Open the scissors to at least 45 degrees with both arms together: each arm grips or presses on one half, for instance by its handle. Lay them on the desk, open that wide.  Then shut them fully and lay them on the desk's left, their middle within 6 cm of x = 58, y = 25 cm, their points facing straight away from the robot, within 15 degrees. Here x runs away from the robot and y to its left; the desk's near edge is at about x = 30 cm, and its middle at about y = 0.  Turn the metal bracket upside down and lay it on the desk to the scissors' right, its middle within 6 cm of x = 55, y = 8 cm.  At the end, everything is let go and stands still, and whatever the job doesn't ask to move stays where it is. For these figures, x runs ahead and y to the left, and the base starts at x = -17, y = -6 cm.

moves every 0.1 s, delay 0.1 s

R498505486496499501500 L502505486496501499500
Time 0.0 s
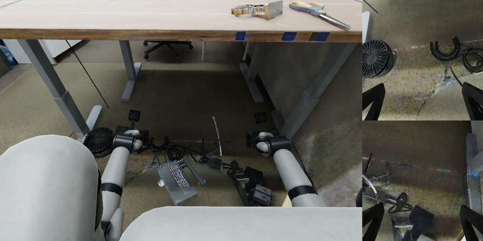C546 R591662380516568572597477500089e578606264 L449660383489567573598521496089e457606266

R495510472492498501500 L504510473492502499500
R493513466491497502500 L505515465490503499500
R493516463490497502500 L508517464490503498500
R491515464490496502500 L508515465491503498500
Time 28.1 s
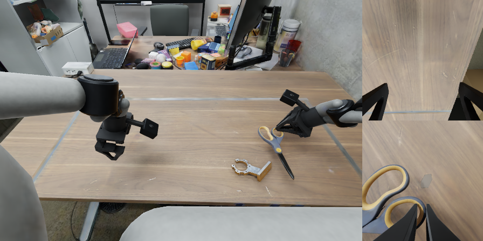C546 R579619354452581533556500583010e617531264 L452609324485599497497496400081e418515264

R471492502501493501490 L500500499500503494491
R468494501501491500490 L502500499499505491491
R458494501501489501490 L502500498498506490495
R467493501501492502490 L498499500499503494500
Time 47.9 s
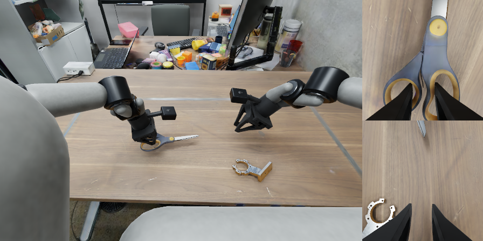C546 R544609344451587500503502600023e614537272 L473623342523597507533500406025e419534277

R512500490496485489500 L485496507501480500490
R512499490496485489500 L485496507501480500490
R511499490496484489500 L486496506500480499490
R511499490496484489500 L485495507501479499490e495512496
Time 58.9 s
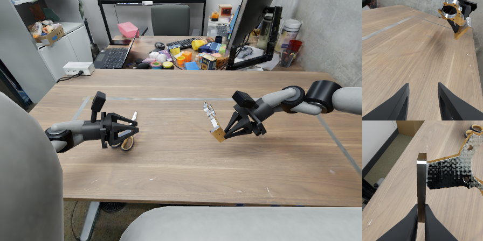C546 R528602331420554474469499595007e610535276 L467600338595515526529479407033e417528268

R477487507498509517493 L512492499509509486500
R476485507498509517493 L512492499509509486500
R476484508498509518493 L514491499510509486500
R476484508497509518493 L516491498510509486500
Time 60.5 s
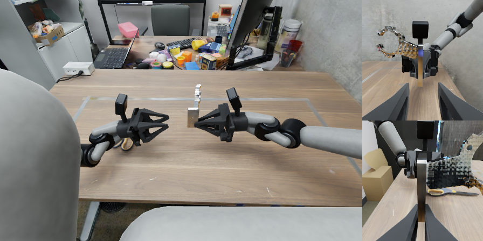C546 R508595337400505499499500600007e608553278 L490591335597476500499498400033e420547277

R496490503500502504493 L510493503
R497490504501502503493 L507494503e499502500
R498490503501501503493 L504495503e499503499
R498491502 L501496504
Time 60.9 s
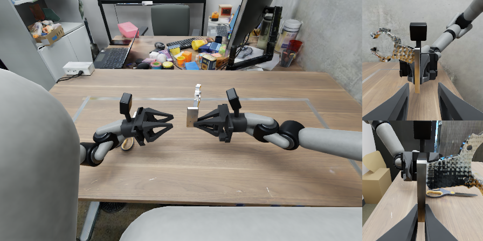C546 R507595337400503500500500600008e607554278 L494590335597475498498499400033e421547277

R499491502 L499498503
R499491503 L500497504
R499493502 L500497504
R500495501 L500497503
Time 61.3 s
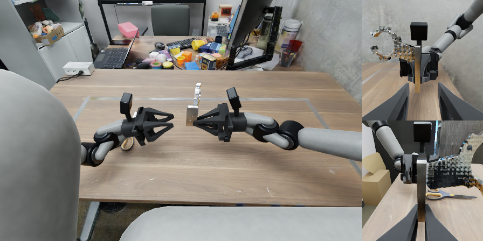C546 R507594337400501500500500600008e607554278 L493590335597475499499499400033e420548277

R500496501 L500497502
R500498501 L500498501
L500498501
hold
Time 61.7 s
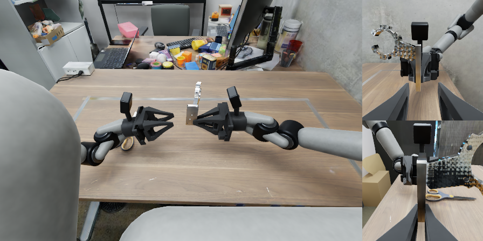C546 R507593338400500500500499600008e607554278 L493590336597475500500499400033e421548277

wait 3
L511497502
L520494504
L525493503
L522494500500502498500
L514497499
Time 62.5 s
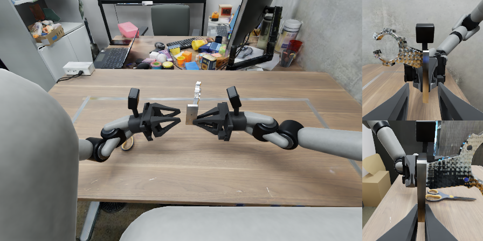C546 R507593338400500500500499600008e607554278 L500587339597474501501499400033e422548279

L511498498
L511499497
L511498497
L511497497
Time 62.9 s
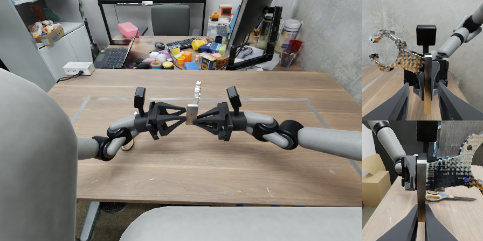C546 R507593338400500500500499600008e607554278 L503587339597474501501499400033e423548280

L510497497
L510498496
L509498496
L507499496500501500467
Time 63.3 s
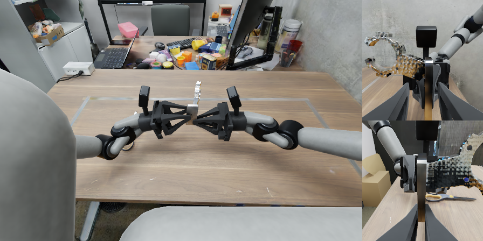C546 R507593338400500500500499600008e607554278 L506586339597474501501499400033e424548281

L504499497500501500467
L502500497500501500482
L501500498500501500493
L501500498500501500493
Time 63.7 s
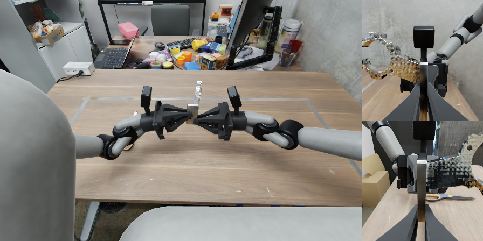C546 R507593338400500501501500600007e607554278 L507586338597474500500500400008e424548281

L502499498500501500493
L502499498
L502500498
hold
L502500499
L501500499
hold
R499498499
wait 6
R500498499500500500527
R499498500500500500527
R500499501500500500521
R504502503 L497497502
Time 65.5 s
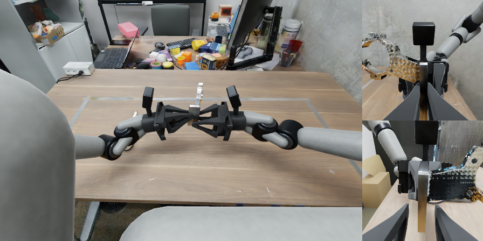C546 R506592337400499500500499600033e608554278 L508587338597474499499499400008e424548281

R518502502 L497497502
R533502501 L498498501
R542502503500502498500 L499498501
R531502504 L499498501
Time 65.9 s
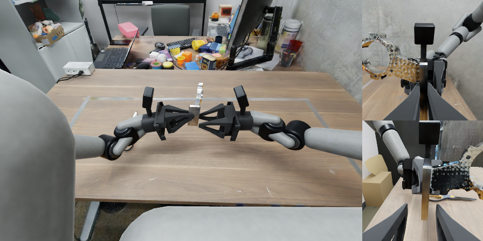C546 R515592337400500499499499600033e610551275 L508587338597474499499499400008e424548281

R529500499499501495500 L492502501500499504493
R533498496499500492500 L485506502500499508493
R541497495500501490500 L481508504500498510493
R528497497500501493500 L487506504500498507493
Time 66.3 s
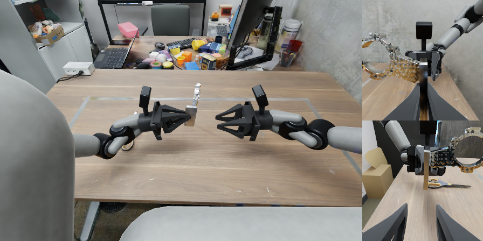C546 R528592336400509500500499600033e614544270 L504588338598481500500500400008e423545280

R526497494499500492500 L492507504500498508493
R530496491499500489500 L495509505500498512493
R539494492500501486500 L494509506500497514493
R527496497501501491500 L495503507501497509493
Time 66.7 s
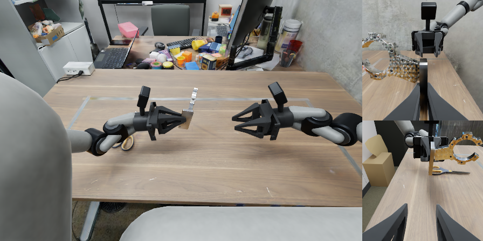C546 R539591334403523501501499600033e616535265 L502591338600495502502499400008e423540280

R509499498500500496500 L495505506501497511493
R500501498 L495511506500497517493
R499501497 L492512507500497520493
R499501498 L493507509502496519493
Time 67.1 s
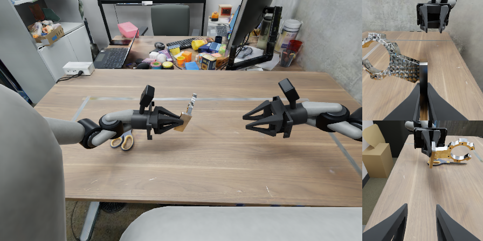C546 R542590334403526501501499600033e617531263 L500596340599516505505500400008e423533279

R500501498 L494507508502496519493
L494509507501497520493
L493508509501497520493e501481495
L494508509502497520493e501483496
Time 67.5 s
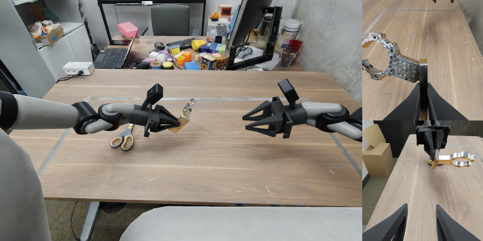C546 R542590333404526501501499600033e617531263 L497601342590543508508502400008e424524278

L494508508502496519493
L492507509502496519493
L493509507501497519493
L497509507502498519493
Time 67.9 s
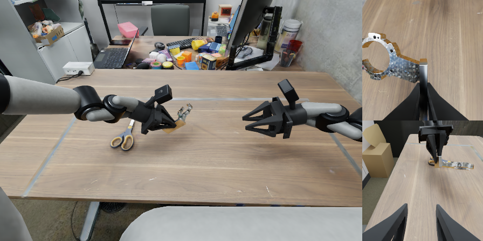C546 R542590333404526501501499600033e617531263 L493606344575565513512505401008e426518277

L498508507502498520493
L497509506501498520493
L497508507502498519493
L496509507502498519493
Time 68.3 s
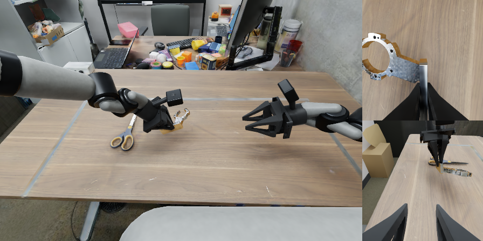C546 R542591333404526501501499600033e617531263 L491611346554583515513510401008e431513280

L495513506501498520493
L496515507501498520493
L498521506502499514493e512509517
L498523505502500508493e505515513
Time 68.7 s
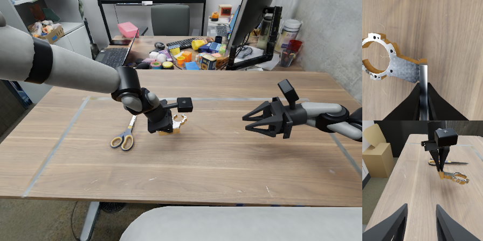C546 R542591333404526501501499600033e617531263 L490617348531593517512514402008e437513285

L497524502500499504493
L497518503501499504493
L501512504502499503493
L499510504
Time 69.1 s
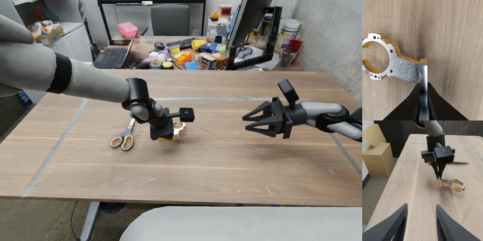C546 R542591333404526501501499600033e617531263 L489625348527595517512514402008e438518289

L498507503
L498506503
L499506503
L498507504
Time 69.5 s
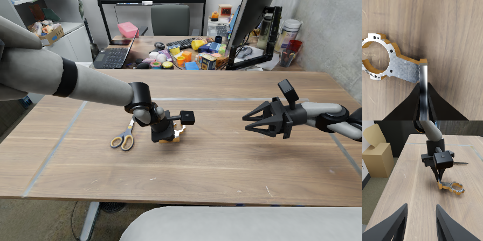C546 R542591333404526501501499600033e617531263 L489628348526595517513514402008e439520290

L499507503
L500505503
L500503503
L500502502
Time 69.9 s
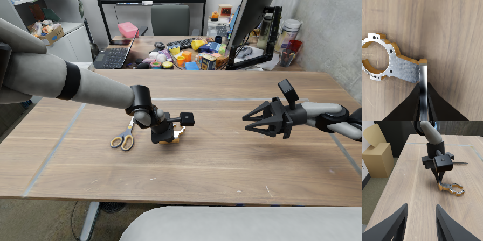C546 R542591333404526501501499600033e617531263 L489630348526595518513515402008e439521291

L499502501
L499502500
hold
hold
hold
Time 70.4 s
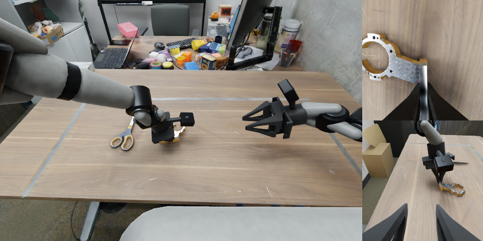C546 R542591333404526501501499600033e617531263 L489630349526595518513515402008e439521291

L500500500500500501525
L500500499499500501525
L500499500500500501520
L499496502
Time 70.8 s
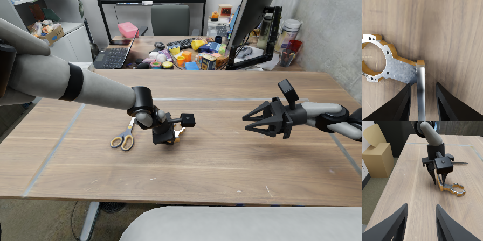C546 R542591333404526501501499600033e617531263 L489631348526595518513515402031e439521291

L495484499
L493473496
L489460495
L485455494
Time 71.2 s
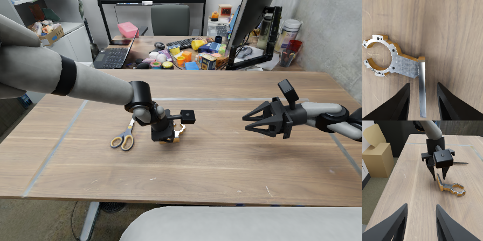C546 R542591333404526501501499600033e617531263 L488623347526595519512516402031e438515287

L484451494
L485449494
L490469496
L495488498e494496492
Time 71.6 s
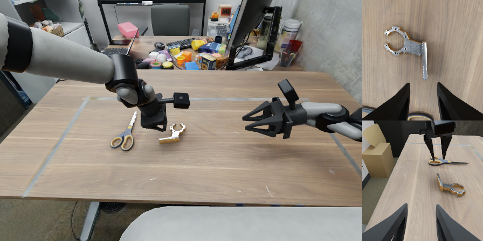C546 R542591333404526501501499600033e617531263 L483605346525595520513518402031e435506279

L499501496e495503499
L501500497
L500498500
L501497500
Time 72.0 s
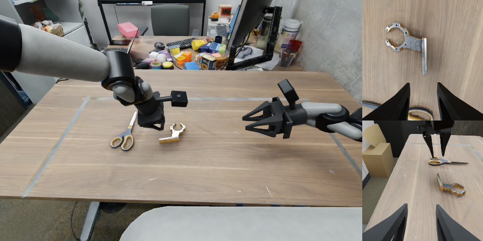C546 R542591333404526501501499600033e617531263 L482606345525595518513516402031e434505277

L501497500
L500498500
hold
hold
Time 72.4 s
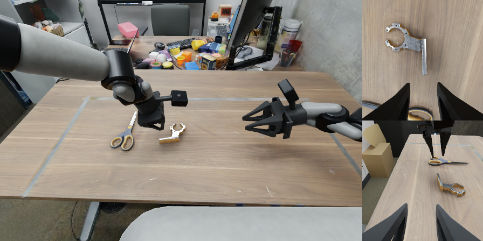C546 R542591333404526501501499600033e617531263 L483606345525595518513515402031e434505277

hold
hold
hold
hold
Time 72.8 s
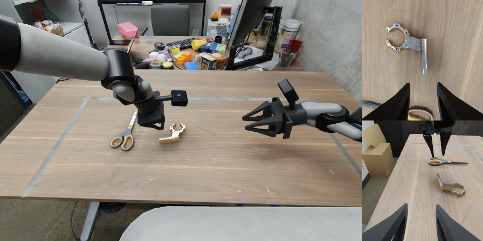C546 R542591333404526501501499600033e617531263 L483606345525595518513516402031e434505277

hold
hold
hold
hold
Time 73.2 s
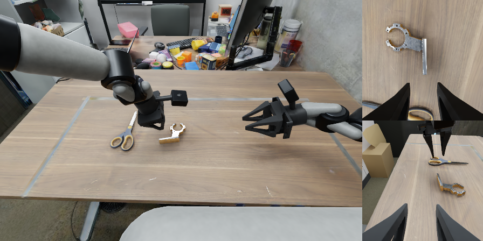C546 R542591333404526501501499600033e617531263 L483606345525595518513516402031e434505277

hold
hold
hold
hold
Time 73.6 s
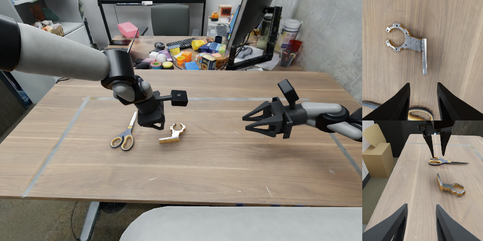C546 R542591333404526501501499600033e617531263 L483606345525595518513516402031e434505277

done
